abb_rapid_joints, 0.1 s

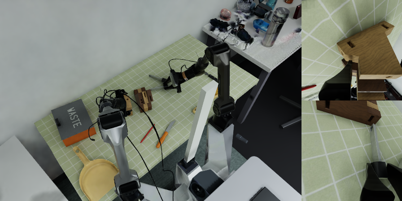R joints -17 114 -41 -86 -45 3, 365 -247 23, 50 57 -65, 87 -37 34, 28. L joints -23 112 -65 -71 35 -22, 376 27 83, 25 -67 -70, 76 -31 57, 86. Camera -321 443 1147, 47 -39 -79, -64 -77 0
T_ROB_R: MoveAbsJ [-17.0,113.8,-41.5,-86.2,-45.1,3.0], vmax, fine, tool0;
T_ROB_R: g_MoveTo 27.7;
T_ROB_L: MoveAbsJ [-22.5,111.7,-65.1,-71.0,34.9,-21.8], vmax, fine, tool0;
T_ROB_L: g_MoveTo 86.2;

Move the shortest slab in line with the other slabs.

T_ROB_R: g_MoveTo 16.4;
T_ROB_L: MoveAbsJ [-22.5,111.7,-65.1,-71.0,34.8,-21.8], vmax, fine, tool0;
T_ROB_L: g_MoveTo 53.0;
